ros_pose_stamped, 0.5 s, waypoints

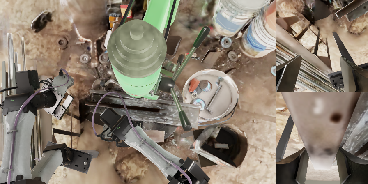R 175 34 56, 1 -7 -100, 97 24 -1, 50. L 199 375 133, 38 -16 -91, -38 -92 0, 75. Camera 119 24 965, 25 8 -96, 29 -96 0
right_pose: {position: {x: 0.1755, y: 0.0341, z: 0.0555}, orientation: {x: 0.618, y: 0.786, z: -0.027, w: 0.025}}
right_gripper: {position: 0.0501}
left_pose: {position: {x: 0.1993, y: 0.3754, z: 0.1332}, orientation: {x: 0.958, y: -0.191, z: 0.209, w: 0.044}}
left_gripper: {position: 0.0751}

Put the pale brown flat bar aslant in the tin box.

right_pose: {position: {x: 0.1862, y: -0.0291, z: 0.0716}, orientation: {x: 0.788, y: 0.608, z: 0.072, w: 0.070}}
right_gripper: {position: 0.0069}
left_pose: {position: {x: 0.1992, y: 0.3752, z: 0.1330}, orientation: {x: 0.958, y: -0.191, z: 0.208, w: 0.044}}
left_gripper: {position: 0.0760}
